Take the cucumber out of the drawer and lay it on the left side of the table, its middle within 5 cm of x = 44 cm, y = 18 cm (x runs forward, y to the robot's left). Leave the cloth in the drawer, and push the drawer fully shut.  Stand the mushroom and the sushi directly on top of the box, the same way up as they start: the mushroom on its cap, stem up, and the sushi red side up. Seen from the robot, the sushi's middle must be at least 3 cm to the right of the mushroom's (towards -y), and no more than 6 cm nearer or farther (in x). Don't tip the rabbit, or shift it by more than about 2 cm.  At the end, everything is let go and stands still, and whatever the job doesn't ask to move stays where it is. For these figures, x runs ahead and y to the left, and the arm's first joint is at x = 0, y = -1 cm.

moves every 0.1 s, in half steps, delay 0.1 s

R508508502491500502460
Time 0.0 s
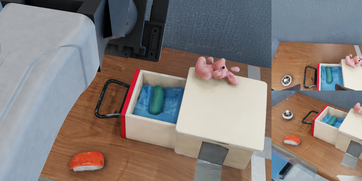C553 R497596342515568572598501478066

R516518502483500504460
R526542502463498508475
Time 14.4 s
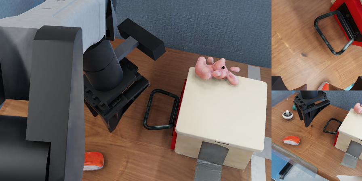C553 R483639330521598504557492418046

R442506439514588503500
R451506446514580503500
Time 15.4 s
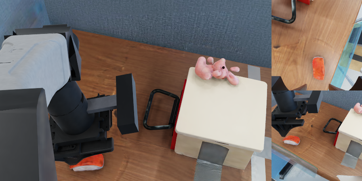C553 R471641320522598500505499400046

R498496489
R499498494
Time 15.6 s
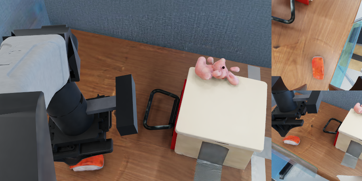C553 R471641319522598501504500400046

R499500496
hold
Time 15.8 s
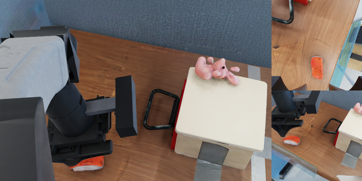C553 R471641319522598501503500400046

hold
hold
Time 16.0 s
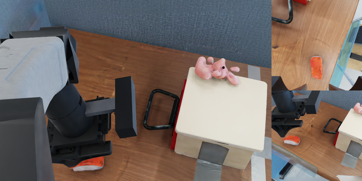C553 R471641318522598501503500400046

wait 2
R511520505498496501500
R522538509498492501500
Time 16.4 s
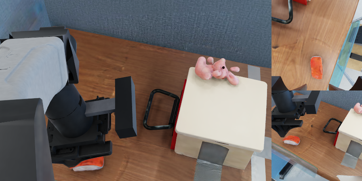C553 R471641319522598501503500400046

R527550508498488501500
R529554499492484500500
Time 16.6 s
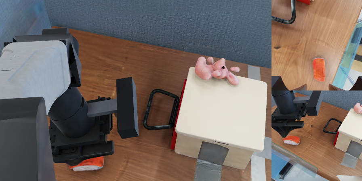C553 R473645320522597504506503400046

R522548493492486500500
R518542494492488500500
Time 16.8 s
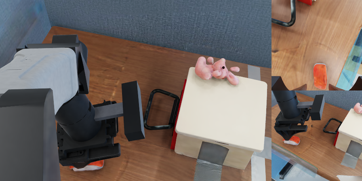C553 R474648320522597504509502400046

R515538495494494501500
R515538495494496501500
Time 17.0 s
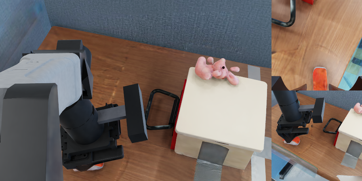C553 R475650320522597504510501401046

R513530495494498501471
R509520496494498501471
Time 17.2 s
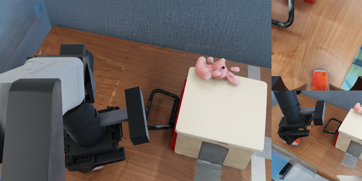C553 R475652320522597503511501401031

R509514498496498501486
R509512498496498501492
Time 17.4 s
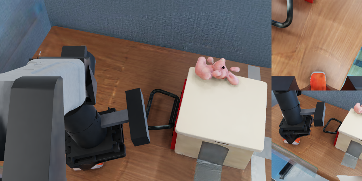C553 R475652320522597503511501401026

R507512497496498501492
R507512497496498501492
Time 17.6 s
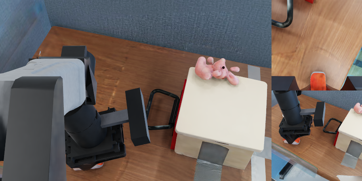C553 R475652320522598503511501401026

R508480508500500500490
R508448520506500499490
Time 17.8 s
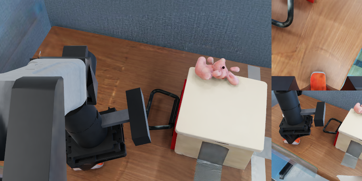C553 R476652320521598503512501401026

R509410525508500500490
R506378536515500499490
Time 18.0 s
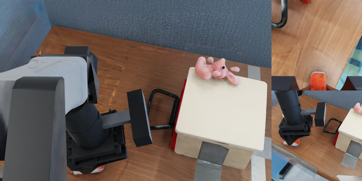C553 R476649316521598497512495401026

R511356542519492498490
R517352535516482500490
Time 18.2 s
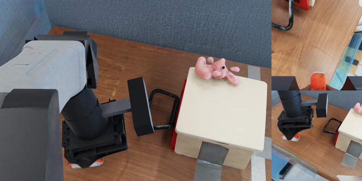C553 R476638318521598499512496401026

R530372530513468499490
R538390529510456500490
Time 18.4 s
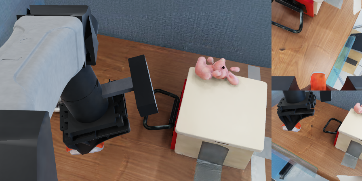C553 R478628319521598501517497402026

R536410523506452499490
R531422517506450501490
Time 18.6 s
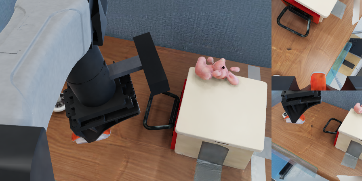C553 R482621320522598504527498404026

R520442513503458503490
R512456511503466503490
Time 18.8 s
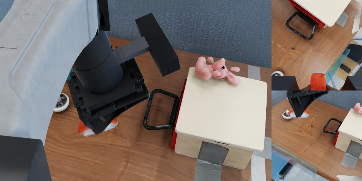C553 R485617320521597506537498407026

R502470511503478505490
R499478512505486505490
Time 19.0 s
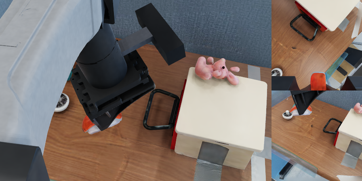C553 R486615320521598507544497410026

R497482514505492503490
R497482514505496503490
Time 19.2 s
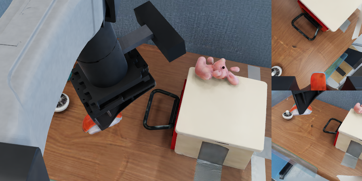C553 R486615320520598507546497411026

R497482514505498503490
R496482516507498504490
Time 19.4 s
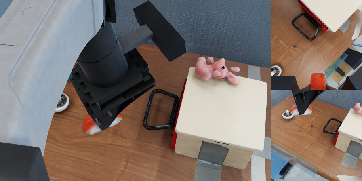C553 R486615320520598507546497411026

R497486512505498503490
R497492505
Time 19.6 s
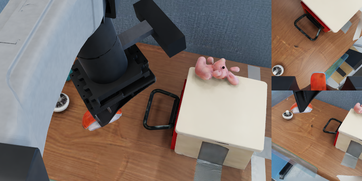C553 R485614321519598509547499412026

R499496504
hold
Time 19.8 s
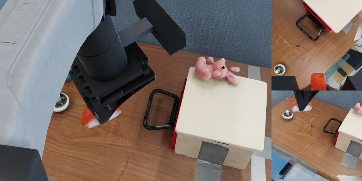C553 R485613321519598510547500412026

hold
hold
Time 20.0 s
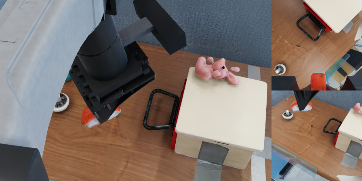C553 R485613322519598510547500412026

hold
R519504506502498499490
R538508515502494499490
R576510516502484499490
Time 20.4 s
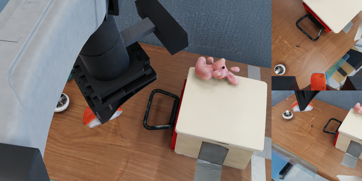C553 R488614322519598510547500411026

R602510511500474498490
R624508504500464498490
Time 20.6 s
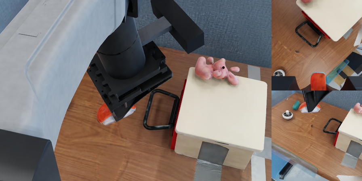C553 R499615324519598511549501413026

R633506502500456498490
R635506503498452500490
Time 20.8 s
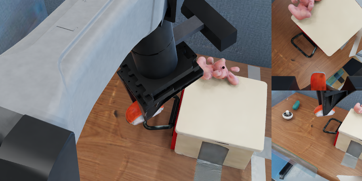C553 R508615324518598512553501415026

R637508503498448500490
R631510502498448501490
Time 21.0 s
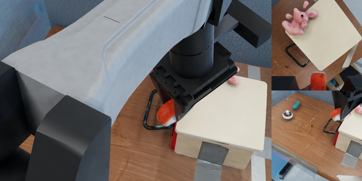C553 R521616323516598513561500420026

R628510497497448503490
R613512498500452502490
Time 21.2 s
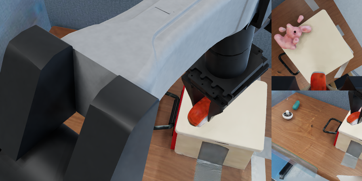C553 R533616323514598513568500427026

R600518501500456500490
R564536500500466500490
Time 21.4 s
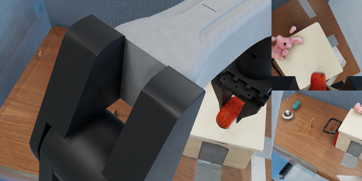C553 R542618323513598515575500434026

R531554499500474500490
R510552502500484500490
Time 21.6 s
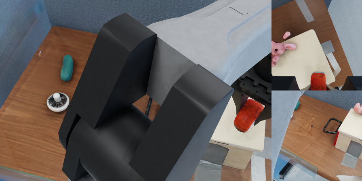C553 R547620323514598517579500439026

R495550497497490503490
R491538494497496505490
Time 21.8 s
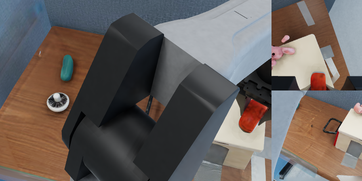C553 R548623324514597519581500441026

R490530491497498505490
R490526491495498505490
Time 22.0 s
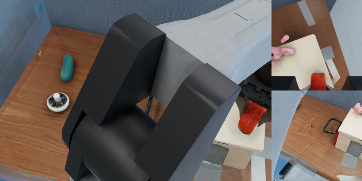C553 R548623324513597519581500442026

R490524491495498505490
R490522491495500505490
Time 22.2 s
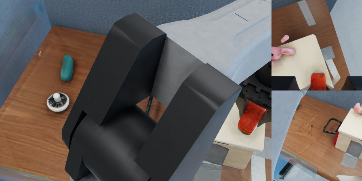C553 R548624324513597519582500442026

R490522491495500505490
R492520492497500505517
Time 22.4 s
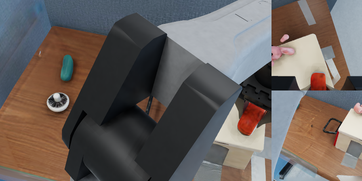C553 R547625323512598518582500442026

R495512497497500503517
R498506500500500502512
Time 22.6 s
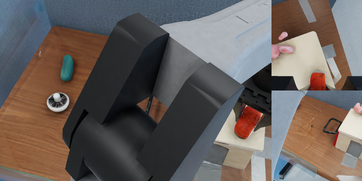C553 R547626323511598517582501442045

hold
hold
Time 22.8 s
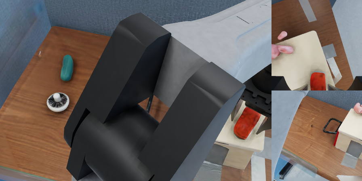C553 R547626323511598517582501442042

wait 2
R502470500
R503442503501500496500
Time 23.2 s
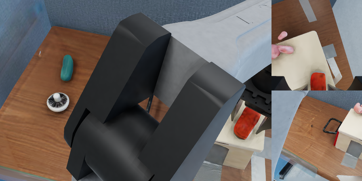C553 R546626322510598516582501442042

R495408513506496493500
R490386526511494488500
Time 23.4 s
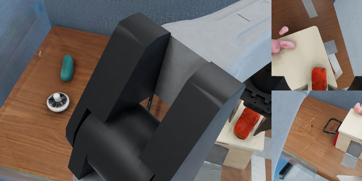C553 R545622322508599515582502442042

R451412534511488488520
R419440541511482488520
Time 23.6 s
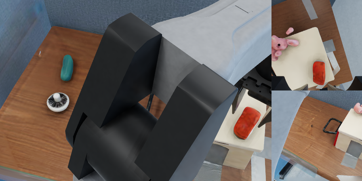C553 R544616323509598516583502444052

R377460543508476492509
R359468539506478493500
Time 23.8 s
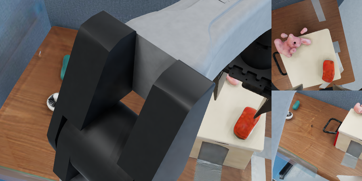C553 R535614327508598518587502451063

R356478538508480494500
R358486537507482496500
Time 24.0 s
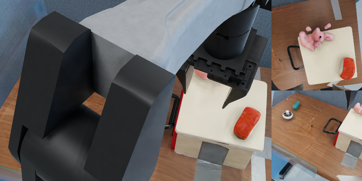C553 R522614331506598519591502459062

R361500533505482495500
R365510534505484495500
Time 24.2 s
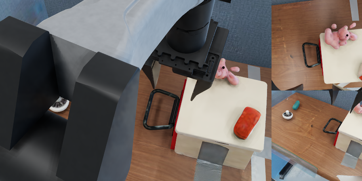C553 R510616334504598520594503467062

R368536531501486494500
R372554530499488496500
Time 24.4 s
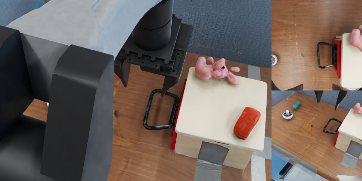C553 R498620337502598520597503474062

R375556526499488496500
R379556527499488496500
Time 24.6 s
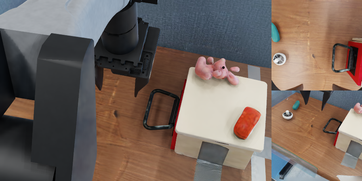C553 R487625340501598521598503481062

R383560528499488496500
R383564526497490495500
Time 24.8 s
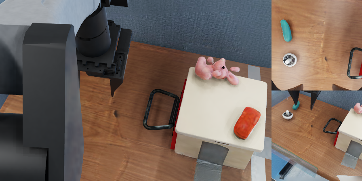C553 R477630343500598521599503487062

R398552524499492496500
R412540527501494496500
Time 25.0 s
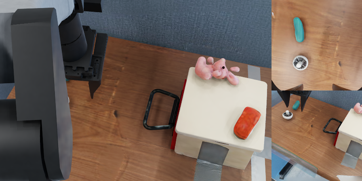C553 R467636345499598520600503492062

R441528517501498496500
R460520513501500496500
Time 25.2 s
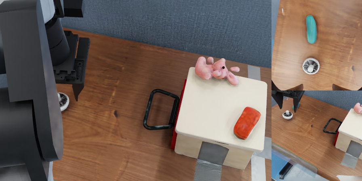C553 R461640346499598519600502495062

R478504513503502495500
R487496513505504495500
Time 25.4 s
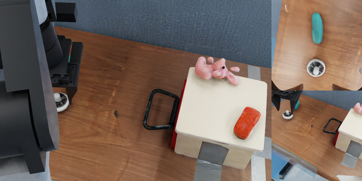C553 R460642346499598518600502495062

R492490515507504496500
R492488515507502497500
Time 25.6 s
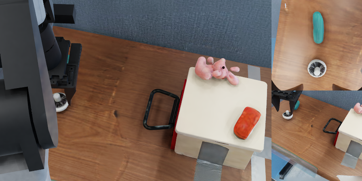C553 R460642346499598518600502495062

R493488513505502497500
R493488511505502497500
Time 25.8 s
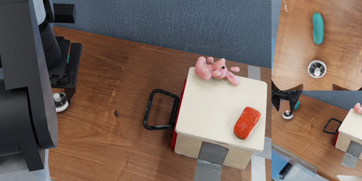C553 R459642346499598518600502495062

R493488513505502497500
R495488511
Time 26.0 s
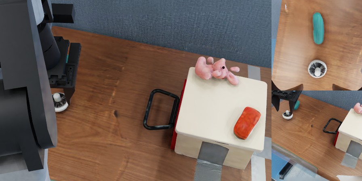C553 R459642346500598519600501494062

R498492510
R501496502
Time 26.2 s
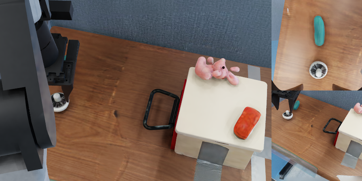C553 R459641348501598520600501494062

hold
hold
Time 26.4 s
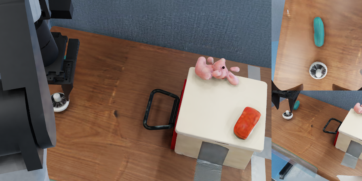C553 R459641348501598520600500494062

hold
R508520502
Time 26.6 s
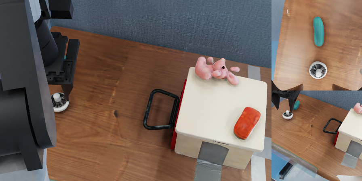C553 R459641348501598520600500494062

R516542504498504500500
R513558505
